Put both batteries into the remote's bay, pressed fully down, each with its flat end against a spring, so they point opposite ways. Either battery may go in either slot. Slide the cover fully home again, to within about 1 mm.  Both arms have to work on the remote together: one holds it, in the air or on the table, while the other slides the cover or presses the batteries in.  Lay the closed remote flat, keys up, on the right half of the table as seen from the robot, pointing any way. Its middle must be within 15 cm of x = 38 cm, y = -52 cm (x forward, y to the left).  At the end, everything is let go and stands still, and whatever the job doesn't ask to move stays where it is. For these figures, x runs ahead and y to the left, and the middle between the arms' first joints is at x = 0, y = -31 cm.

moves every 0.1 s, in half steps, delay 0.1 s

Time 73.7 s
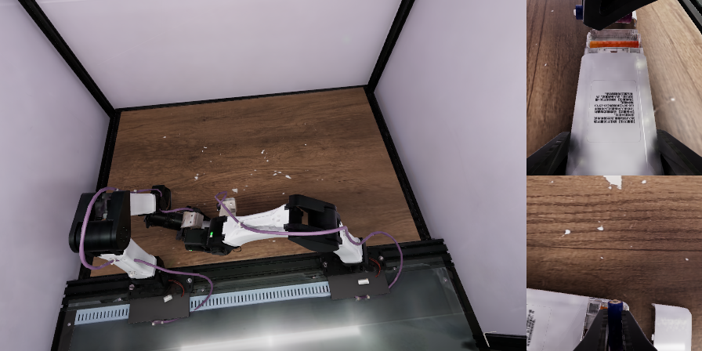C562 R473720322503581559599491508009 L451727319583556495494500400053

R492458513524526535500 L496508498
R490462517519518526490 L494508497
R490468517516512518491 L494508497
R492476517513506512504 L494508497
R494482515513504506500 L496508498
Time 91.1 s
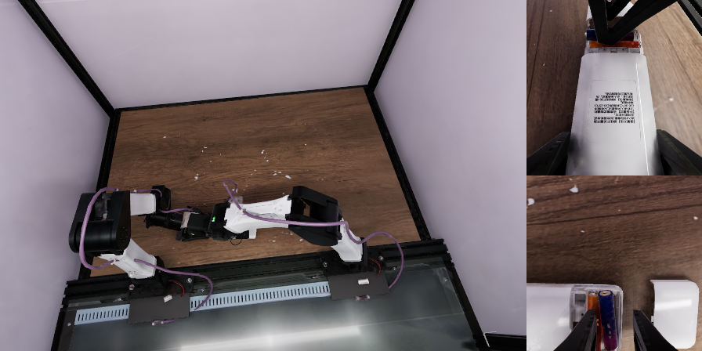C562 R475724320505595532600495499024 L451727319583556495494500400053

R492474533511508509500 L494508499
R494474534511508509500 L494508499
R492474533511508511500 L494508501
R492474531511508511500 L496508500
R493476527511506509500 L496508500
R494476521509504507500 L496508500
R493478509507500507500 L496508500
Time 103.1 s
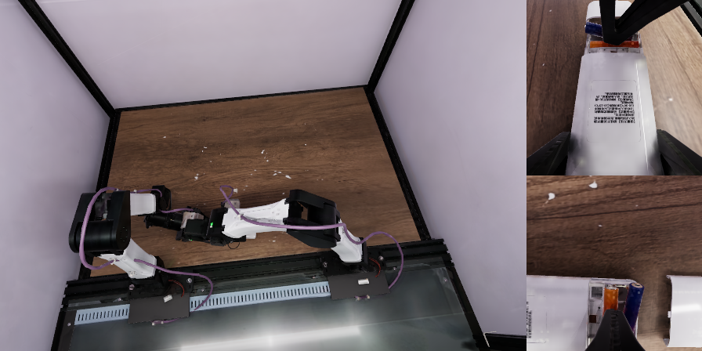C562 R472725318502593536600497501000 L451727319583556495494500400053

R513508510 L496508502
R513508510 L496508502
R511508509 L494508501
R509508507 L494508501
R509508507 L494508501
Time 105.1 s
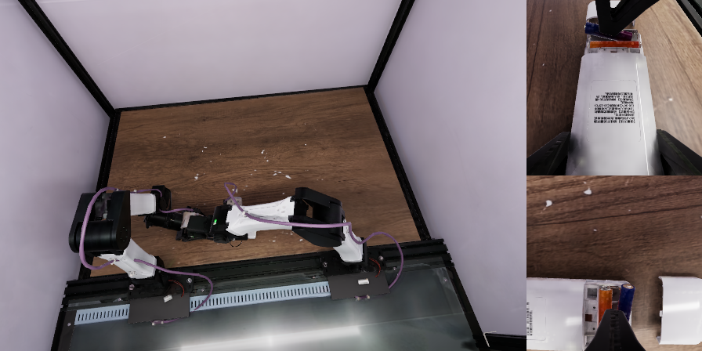C562 R473722320501594535600500499006 L451727319583556495494500400053

R489468563507506507513 L494508501
R482468548507502507508 L494508501
R475478525507498507500 L494508501
R470486513505496507500 L496508500
R469492509506494505500 L496508500
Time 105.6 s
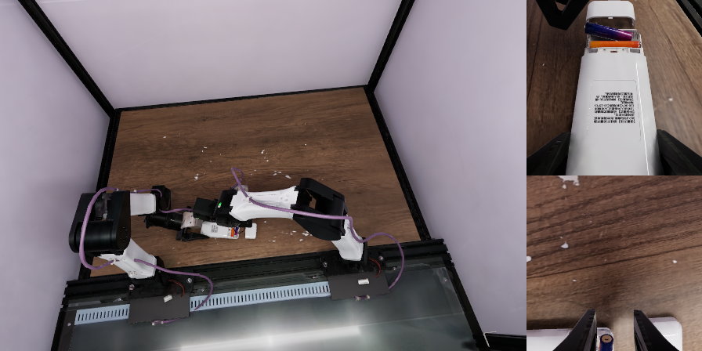C562 R477722329505594534600497493025 L451727319583556495494500400053

R467492506506496505500 L496508500
R469496507506496505500 L496508502
R467494506505496507500 L496508502
R467494506505496507500 L494508501
R467496506506496505500 L494508501
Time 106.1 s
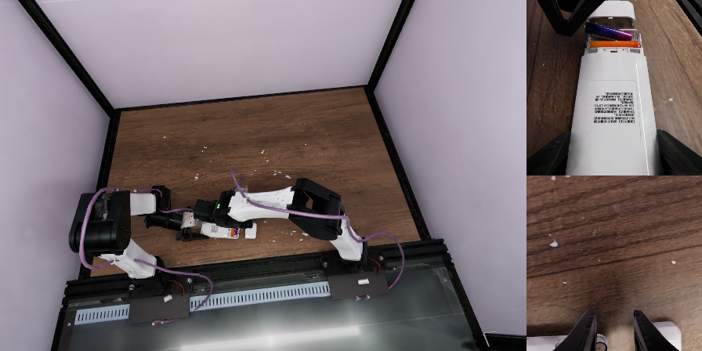C562 R478724329508594533600493493025 L451727319583556495494500400053

R467496506506496505500 L494508501
R465490508507496507500 L496508500
R463482508507496511500 L496508500
R463480508507496511500 L496508500
R463480508507496511500 L496508502
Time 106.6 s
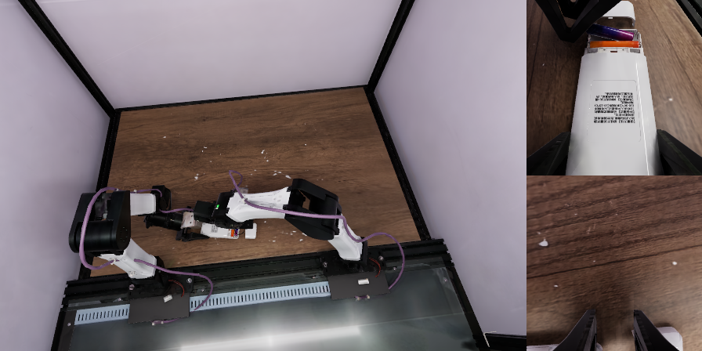C562 R479727329511594533599491494025 L451727319583556495494500400053

R463480508507496511500 L496508502
R465482506507496511500 L496508502
R475488505507498507500 L494508501
R486496502506498505500 L494508501
R491498505 L494508501
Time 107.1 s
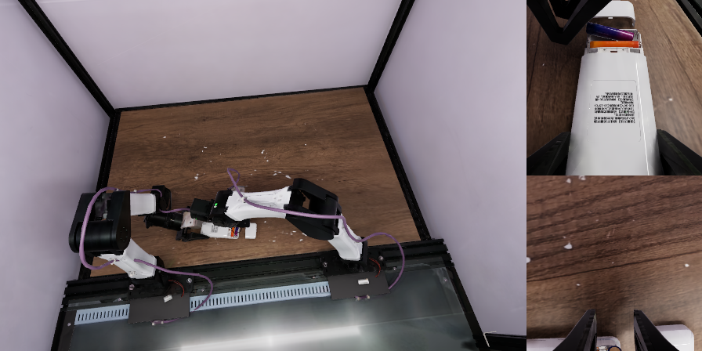C562 R476724330507594534600494494025 L451727319583556495494500400053

R496498504 L496508500
R496498502 L496508500
L496508500
L496508502
L496508502
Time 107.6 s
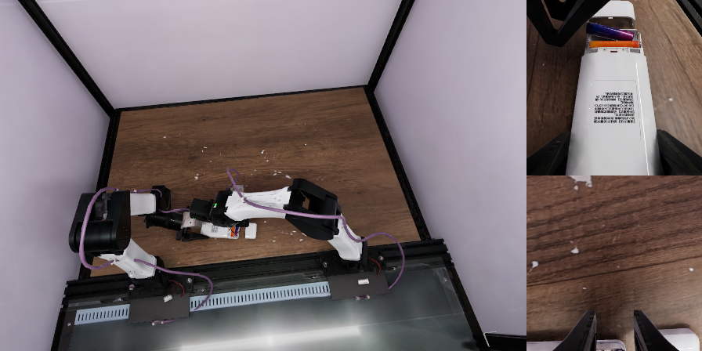C562 R475724330506593536600495494025 L451727319583556495494500400053

L496508502
L494508501
L494508501
R503500490498498498500 L494508501
R502500484498496496500 L496508502
R502500480498496496500 L496508500
R502500478498494496500 L496508500
R504500480498496496500 L496508502
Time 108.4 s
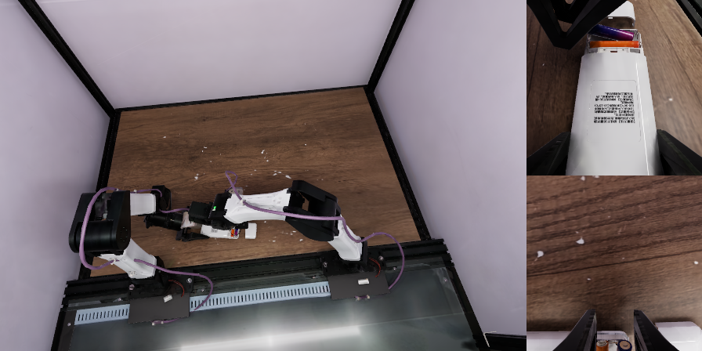C562 R474724328505593536600496497025 L451727319583556495494500400053

R504500480498496496500 L496508502
R506500481499496494500 L496508502
R508500485499498494500 L494508501
R511500491 L494508501
R511500495 L494508501
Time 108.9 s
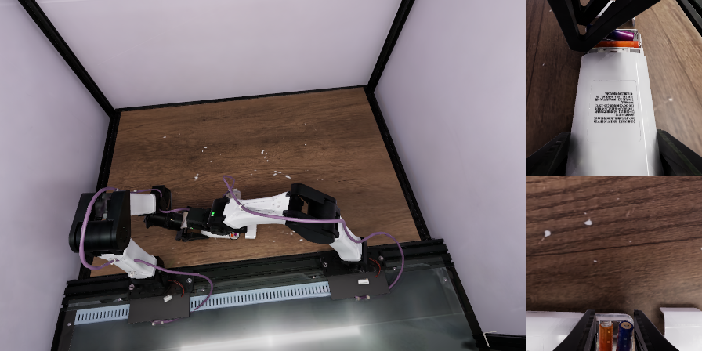C562 R473724325504593536600495500025 L451727319583556495494500400053

R512500499 L496508500
R510500499 L496508500
R510500499 L496508500
R510500499 L496508502
R506500501498502498492 L496508502
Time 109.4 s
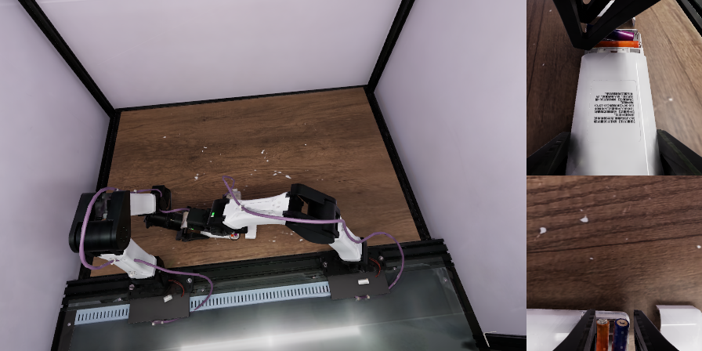C562 R474724325506593536600494500025 L451727319583556495494500400053

R502500500500502500492 L496508502
R500500500500502502494 L494508501
L494508501
L494508501
L496508500
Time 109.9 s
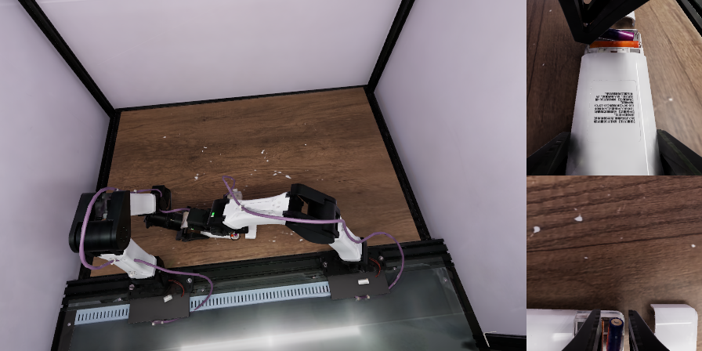C562 R474724325507593536600493500018 L451727319583556495494500400053

R498500500500500502494 L496508500
R498500500500500500494 L496508500
L496508502
L496508502
L496508502
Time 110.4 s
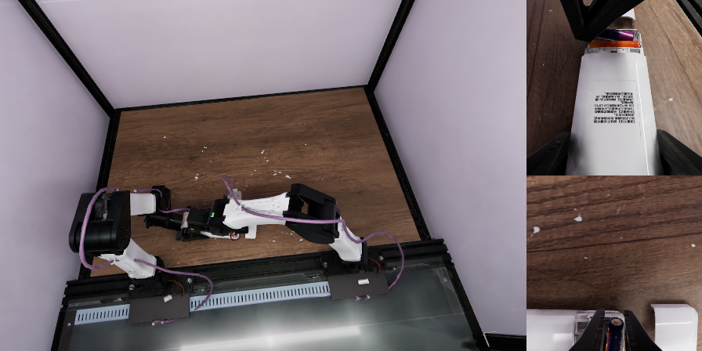C562 R474724325507593536600493500013 L451727319583556495494500400053

L494508501
L494508501
L494508501
L496508500
L496508500
L496508500
L496508502
L496508502
L496508502
L494508501
L494508501
L494508501
L496508500
L496508500
L496508500
L496508502
R503500506 L496508502
R505500511500502500500 L496508502
R505500513 L494508501
R506500517500504500500 L494508501
R508500521500506500500 L494508501
R509500523500506500500 L496508500
R508500519 L496508500
R505500511 L496508500
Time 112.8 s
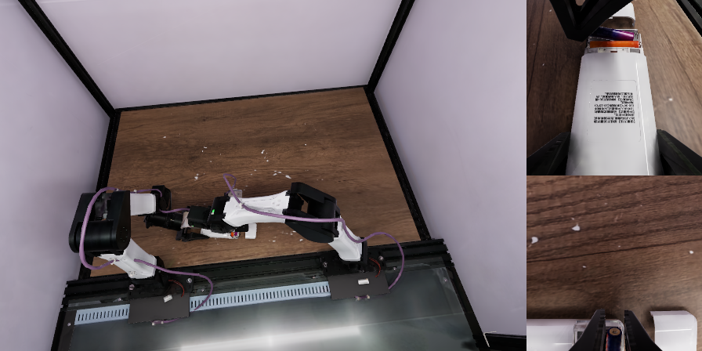C562 R475724327507593536600493498013 L451727319583556495494500400053

R503500506500502500494 L496508502
R503500506500502500494 L496508502
R503500506 L496508502
R501500506 L494508501
R502500504 L494508501
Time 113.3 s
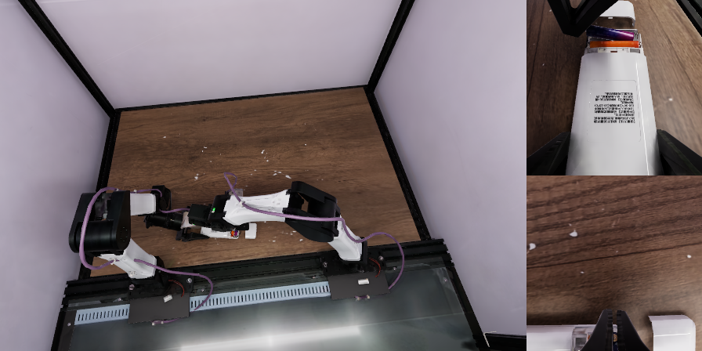C562 R475724327508593536600493497004 L451727319583556495494500400053

L494508501
L496508500
L496508500
L496508500
L496508502
L496508502
L496508502
L494508501
L494508501
L494508501
L496508500
L496508500
L496508500
L496508502
R498500496 L496508502
R497500492500496500500 L496508502
R495502487 L494508501
R496502483 L494508501
R494502481500494500500 L494508501
R493502477500492500500 L496508500
R493502475500492500500 L496508500
R493502473500492500500 L496508500
R495502473498492498500 L496508502
